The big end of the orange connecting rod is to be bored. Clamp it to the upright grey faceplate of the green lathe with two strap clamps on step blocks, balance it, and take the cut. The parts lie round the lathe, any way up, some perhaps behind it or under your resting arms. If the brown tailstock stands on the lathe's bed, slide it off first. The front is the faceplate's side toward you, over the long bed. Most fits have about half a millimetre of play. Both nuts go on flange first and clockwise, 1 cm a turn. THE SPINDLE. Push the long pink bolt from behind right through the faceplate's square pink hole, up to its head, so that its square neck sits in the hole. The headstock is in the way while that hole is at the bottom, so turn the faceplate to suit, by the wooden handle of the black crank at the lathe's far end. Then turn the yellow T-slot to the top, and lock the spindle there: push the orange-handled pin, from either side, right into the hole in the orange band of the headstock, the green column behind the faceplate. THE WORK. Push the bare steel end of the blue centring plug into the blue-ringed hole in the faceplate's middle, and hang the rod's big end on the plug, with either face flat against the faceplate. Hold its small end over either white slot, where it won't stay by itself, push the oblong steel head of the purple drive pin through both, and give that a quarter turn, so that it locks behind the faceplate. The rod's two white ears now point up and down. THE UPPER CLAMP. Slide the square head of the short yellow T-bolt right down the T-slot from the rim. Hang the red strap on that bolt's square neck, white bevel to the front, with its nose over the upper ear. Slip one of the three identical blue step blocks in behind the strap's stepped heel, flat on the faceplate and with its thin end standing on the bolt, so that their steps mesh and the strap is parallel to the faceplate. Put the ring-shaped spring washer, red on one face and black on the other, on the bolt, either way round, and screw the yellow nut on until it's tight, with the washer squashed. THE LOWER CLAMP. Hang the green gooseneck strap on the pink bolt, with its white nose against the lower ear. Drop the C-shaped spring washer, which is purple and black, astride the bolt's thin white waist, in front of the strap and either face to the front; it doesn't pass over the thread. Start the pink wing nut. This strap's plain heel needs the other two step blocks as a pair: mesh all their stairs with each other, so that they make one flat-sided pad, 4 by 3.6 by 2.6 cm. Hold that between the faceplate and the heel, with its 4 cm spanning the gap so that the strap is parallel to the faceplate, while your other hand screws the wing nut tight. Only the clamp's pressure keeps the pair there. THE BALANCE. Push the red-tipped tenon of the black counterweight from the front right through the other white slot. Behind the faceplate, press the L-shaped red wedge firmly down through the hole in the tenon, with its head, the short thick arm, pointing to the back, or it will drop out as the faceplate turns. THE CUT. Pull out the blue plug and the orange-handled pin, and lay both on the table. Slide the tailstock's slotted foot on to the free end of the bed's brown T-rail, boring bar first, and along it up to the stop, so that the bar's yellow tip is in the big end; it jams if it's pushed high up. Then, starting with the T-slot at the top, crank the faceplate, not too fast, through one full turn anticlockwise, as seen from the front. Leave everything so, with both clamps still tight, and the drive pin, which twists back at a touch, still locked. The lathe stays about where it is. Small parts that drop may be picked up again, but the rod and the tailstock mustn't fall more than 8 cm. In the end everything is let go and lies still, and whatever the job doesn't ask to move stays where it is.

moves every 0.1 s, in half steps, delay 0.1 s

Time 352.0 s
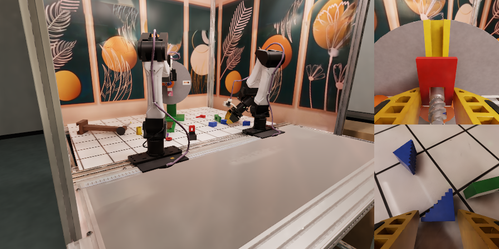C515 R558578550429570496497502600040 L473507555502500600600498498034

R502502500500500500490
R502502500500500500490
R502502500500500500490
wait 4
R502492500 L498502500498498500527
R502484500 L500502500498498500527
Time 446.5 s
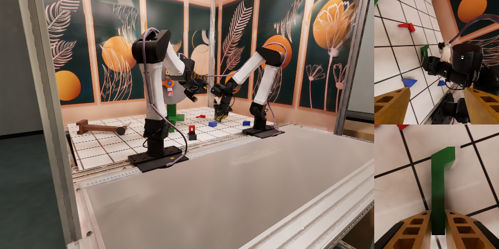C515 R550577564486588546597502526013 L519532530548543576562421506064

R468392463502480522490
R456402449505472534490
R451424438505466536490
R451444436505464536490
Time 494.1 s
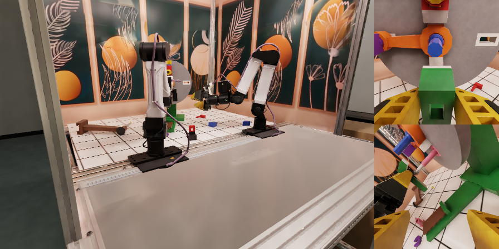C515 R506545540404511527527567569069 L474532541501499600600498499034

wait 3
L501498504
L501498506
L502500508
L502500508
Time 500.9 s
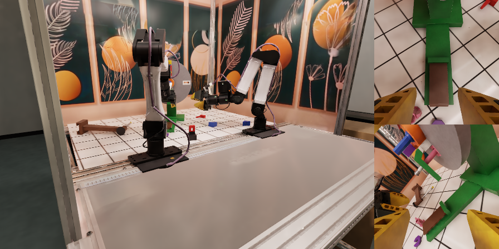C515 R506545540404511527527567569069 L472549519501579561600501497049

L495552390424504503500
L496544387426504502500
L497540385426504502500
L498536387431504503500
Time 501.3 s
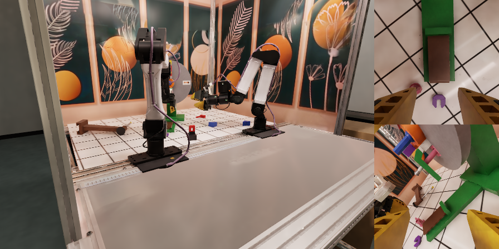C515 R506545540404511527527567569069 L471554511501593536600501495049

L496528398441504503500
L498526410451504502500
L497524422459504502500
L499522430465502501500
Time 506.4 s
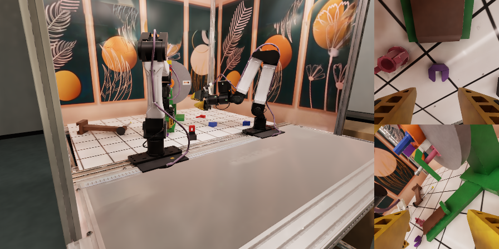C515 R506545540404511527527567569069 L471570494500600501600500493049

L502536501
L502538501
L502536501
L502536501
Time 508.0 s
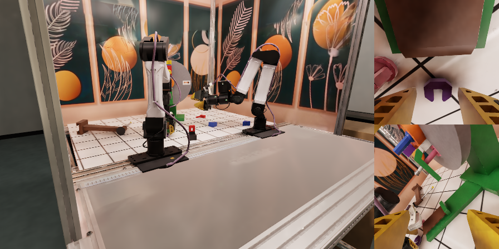C515 R506545540404511527527567569069 L471579495500600500600500492049

hold
hold
L498498500500498502474
L498500500500500502474
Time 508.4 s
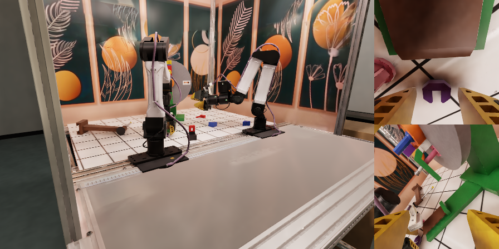C515 R506545540404511527527567569069 L472579495500600500600500492043

L498500500500500502486
L498500500500500500491
L498500500500500500491
L500500500500500500491
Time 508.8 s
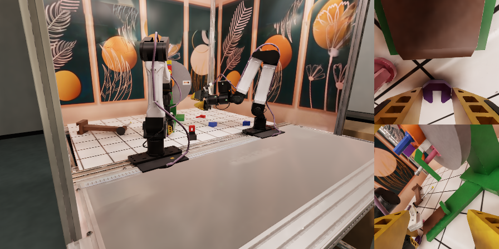C515 R506545540404511527527567569069 L472579495499600500600501493033

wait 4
L500490500
L500482500
L500474500
L500466500
L500458502
L500454502504500499490
L500448502506500499490
L500444502510500499490
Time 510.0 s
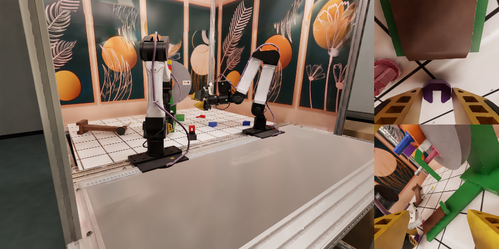C515 R506545540404511527527567569069 L472577496499600500600501493033

L501438510518500499490
L500434516524500498490
L501432529535498499490
L502432539545498497490
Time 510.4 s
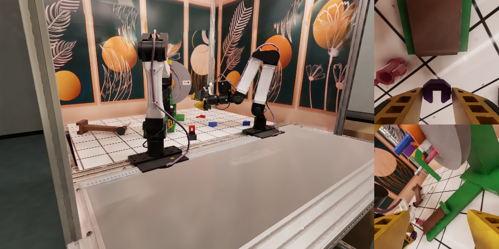C515 R506545540404511527527567569069 L472570498500600508600501493033

L504438547553498497490
L503444551557498498490
L504448557559498497490
L504444565563498496490
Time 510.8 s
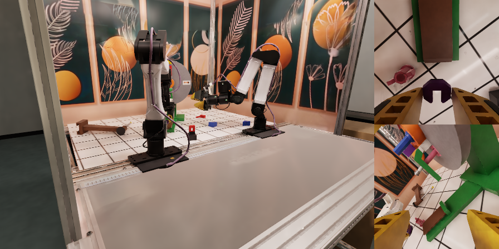C515 R506545540404511527527567569069 L472564501500596528600502494033

L506438571565500496490
L504432573569500497490
L505426577571500496490
L505422577571498496490
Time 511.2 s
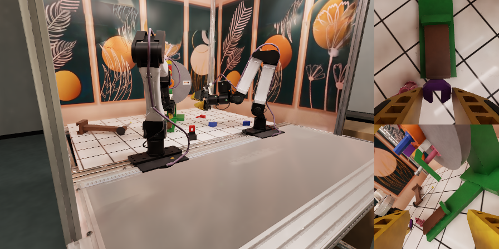C515 R506545540404511527527567569069 L472560508501585553600502495033

L506416579573498496490
L506410581575498495490
L506404579577500495490
L506396579580500496490
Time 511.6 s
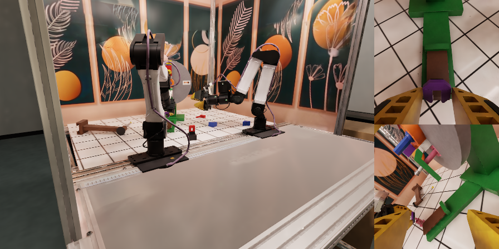C515 R506545540404511527527567569069 L472557514501572570600502496033

L505390575581500496490
L506386571581498496490
L506386564581498496490
L504388557581498496490
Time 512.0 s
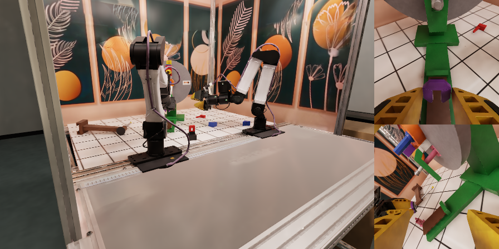C515 R506545540404511527527567569069 L473550522502550587600502497033

L503384545581498496490
L501376537583498495490
L503368526585500495490
L503364518585500495490
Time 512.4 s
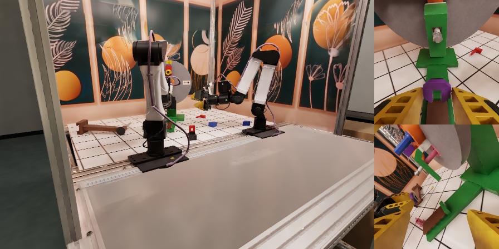C515 R506545540404511527527567569069 L473545527502526596600502498033

L500374523577500495490
L499382527567500495490
L498396525557500496490
L498402525547500496490
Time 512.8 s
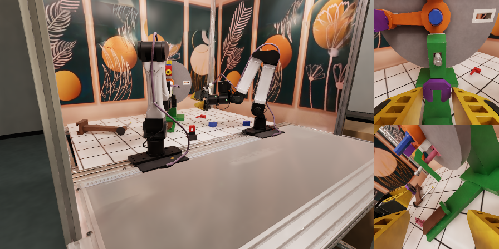C515 R506545540404511527527567569069 L473540532502504600600501498033

L498406525540500496490
L500418523534500497490
L499434521528500497490
L497444519524500498490
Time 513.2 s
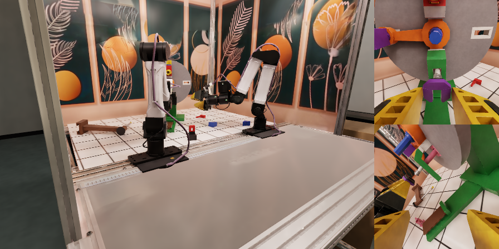C515 R506545540404511527527567569069 L473535535502496600600500498033

L497446519522500498490
L498444517522500498490
L499444511522500498490
L498446507520500499490
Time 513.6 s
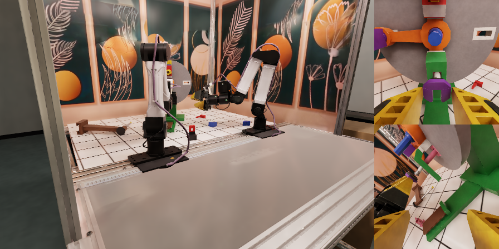C515 R506545540404511527527567569069 L474535538502495600600500498033

L497448505520500499490
L497448505520500499490
L497448505520500499490
L499454502518500499490
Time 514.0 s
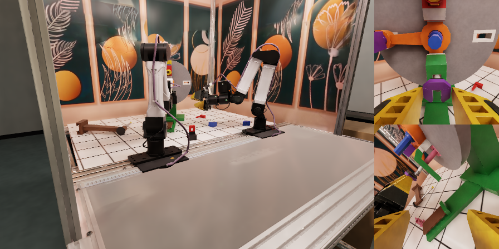C515 R506545540404511527527567569069 L474533538502493600600500498033

L500468500512500499490
L500482498508500500490
L500490498
L500496498
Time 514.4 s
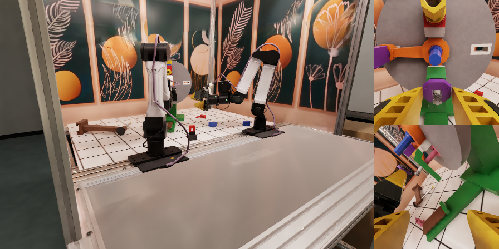C515 R506545540404511527527567569069 L474529539502486599600500498033

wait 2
L500504500
L500504500
L500504500
L500504500
L500504500
L500504500
L500504500
L500504500
L500504500
L500504500
L500504500
hold
L500504500
L500504506498502499490
L499502513
L498502517497504497490
L497504521
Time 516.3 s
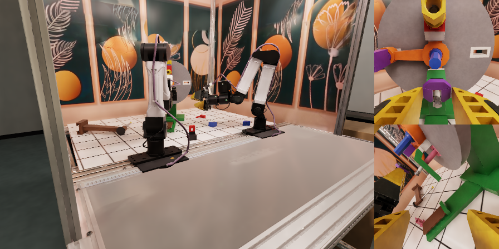C515 R506545540404511527527567569069 L474528539502485599600499498033

L498508523495504497490
L498512525493504498490
L499512521493502498490
L499512521493502498490
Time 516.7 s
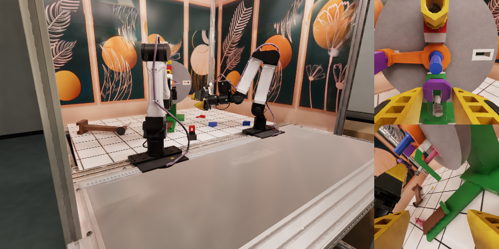C515 R506545540404511527527567569069 L473527542502485599600499498033

L499514521493502498490
L499514519493502498490
L498516515493502498490
L499518513493502498490
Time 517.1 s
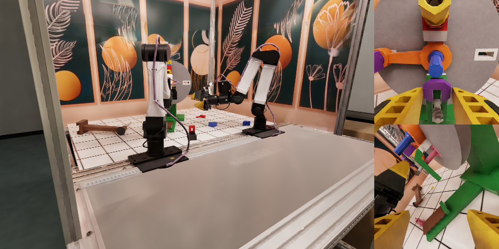C515 R506545540404511527527567569069 L474528544502486599600499498033

L499516511
L498512509
L498508507
L498508507
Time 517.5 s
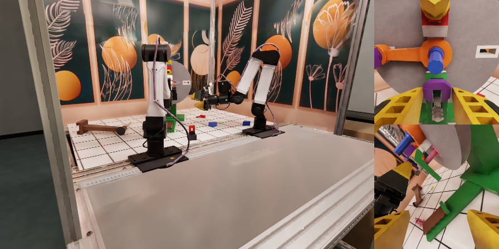C515 R506545540404511527527567569069 L474529544502488599600498498033

L498508507
L498506507
L500506506
L499504504
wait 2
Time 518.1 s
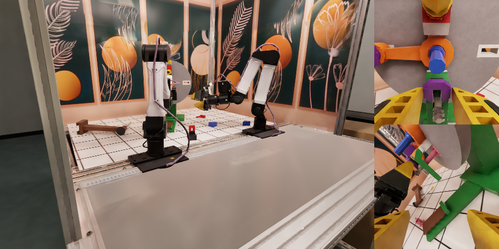C515 R506545540404511527527567569069 L473529545503488599600498497033

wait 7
L504502499
L506502499
L506504499
L506506499
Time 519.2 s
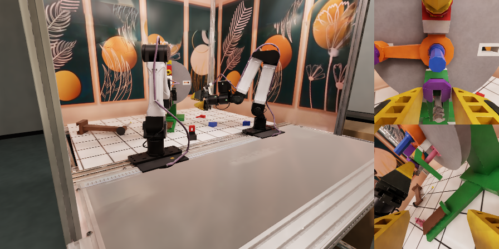C515 R506545540404511527527567569069 L473530545503489599600497497033

L506508499
L504510499
L503510497
L500500500500500500490
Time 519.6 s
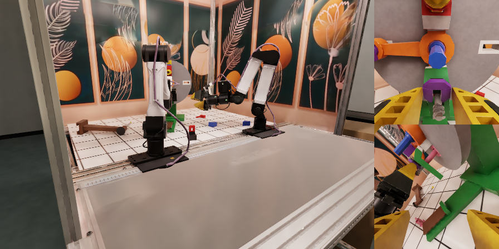C515 R506545540404511527527567569069 L473531546503489599600497497033

hold
L501500498
L501500496
L500500494
L502500491
L501500489
L501500487
L501500487
L503502487
L503504487
L503508487
L505514486
L505518486496502501490
L505524486
L505526486
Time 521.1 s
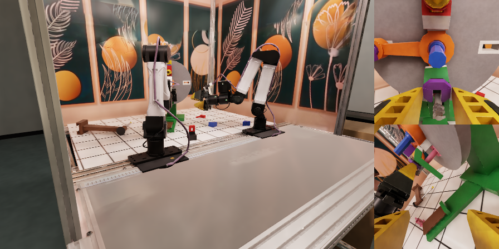C515 R506545540404511527527567569069 L473531546503489599600497497033

L503528487
L503520487
L503512487
L502502485
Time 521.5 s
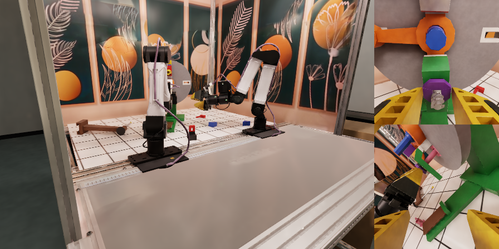C515 R506545540404511527527567569069 L474536546504493600600498496033

L502502485
L502502485
L502502485
L502502485
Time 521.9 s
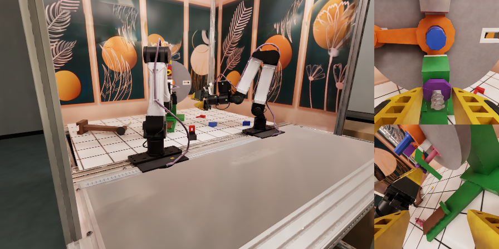C515 R506545540404511527527567569069 L474536546504492600600498496033

L502502485
L501502487
L502500491
L502500493
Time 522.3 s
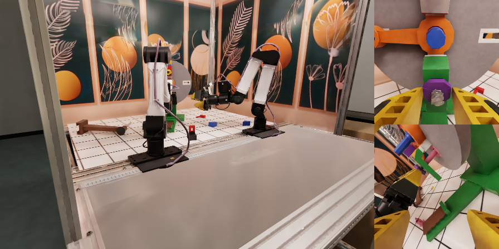C515 R506545540404511527527567569069 L474536545504491599600498496033

L500500494
L500502494500498500527
L500502494500498500527
L501498496500498500518
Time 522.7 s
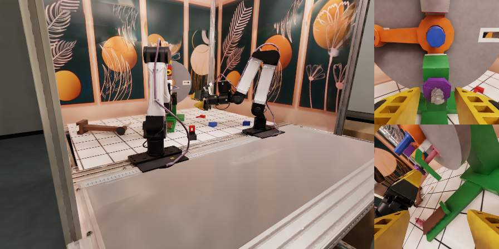C515 R506545540404511527527567569069 L474537544504492600600498496049

L498488500
L499488502
L499488502
L497492474
L497496447
L494510436492496492500
